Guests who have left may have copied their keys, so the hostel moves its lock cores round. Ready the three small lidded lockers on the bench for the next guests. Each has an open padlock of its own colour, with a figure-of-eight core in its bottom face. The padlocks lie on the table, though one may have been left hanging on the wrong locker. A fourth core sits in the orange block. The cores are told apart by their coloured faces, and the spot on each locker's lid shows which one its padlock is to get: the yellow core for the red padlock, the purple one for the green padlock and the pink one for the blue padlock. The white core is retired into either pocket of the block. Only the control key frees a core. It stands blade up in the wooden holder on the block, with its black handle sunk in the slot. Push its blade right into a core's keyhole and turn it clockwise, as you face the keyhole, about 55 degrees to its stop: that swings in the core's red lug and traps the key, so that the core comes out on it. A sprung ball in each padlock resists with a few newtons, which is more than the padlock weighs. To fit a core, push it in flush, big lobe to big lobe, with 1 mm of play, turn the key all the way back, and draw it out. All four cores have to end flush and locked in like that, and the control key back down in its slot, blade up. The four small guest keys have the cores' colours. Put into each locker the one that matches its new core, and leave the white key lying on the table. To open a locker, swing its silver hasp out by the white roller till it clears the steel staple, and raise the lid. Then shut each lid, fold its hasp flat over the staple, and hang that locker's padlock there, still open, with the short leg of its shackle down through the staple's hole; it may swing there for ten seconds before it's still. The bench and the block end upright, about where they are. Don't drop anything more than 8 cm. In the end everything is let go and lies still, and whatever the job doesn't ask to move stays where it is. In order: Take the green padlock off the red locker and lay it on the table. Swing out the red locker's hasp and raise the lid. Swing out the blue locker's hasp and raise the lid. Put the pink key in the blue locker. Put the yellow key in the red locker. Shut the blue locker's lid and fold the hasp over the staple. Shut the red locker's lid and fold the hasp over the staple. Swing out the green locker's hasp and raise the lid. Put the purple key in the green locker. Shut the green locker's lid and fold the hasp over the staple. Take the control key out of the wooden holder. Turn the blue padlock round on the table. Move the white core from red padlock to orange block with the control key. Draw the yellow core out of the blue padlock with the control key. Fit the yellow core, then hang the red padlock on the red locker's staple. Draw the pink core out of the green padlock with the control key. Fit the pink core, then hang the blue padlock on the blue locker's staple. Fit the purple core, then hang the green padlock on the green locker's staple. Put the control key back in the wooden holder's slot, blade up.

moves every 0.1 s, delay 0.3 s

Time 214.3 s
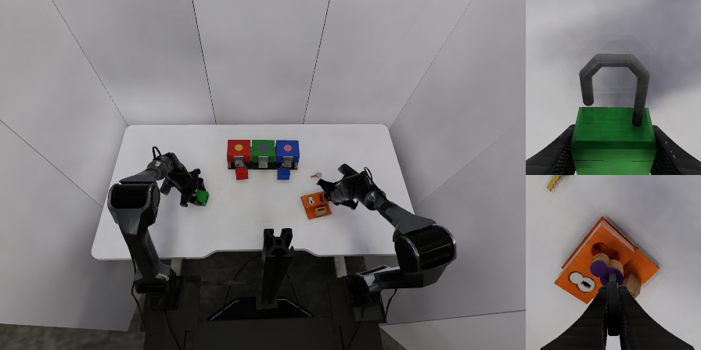C560 R562725359492595530581524446007 L446742364533594492523500597048

R501489497 L509493502502501497490
R502479493 L518486504503502494490
R499477494503490494494 L535470508507505488490
R495480495507480488494 L549457512509508483490
R490484499512468481494 L560446513512512479490
R487485502516460476494 L565441513514513477490
R484484503519456474494 L567440512516514475490
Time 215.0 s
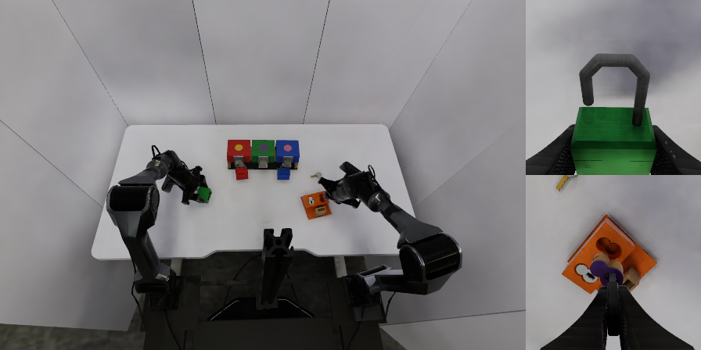C560 R561719357492595531584524450007 L451736366539592496524494597048

R481483504521455474494 L569440512517515474490
R477480504523455476494 L566443513519514474490
R473477504524455477494 L564446513521512474490
R469475502525455478494 L550456510518508478490
R466473501525454479494 L538465509515505482490
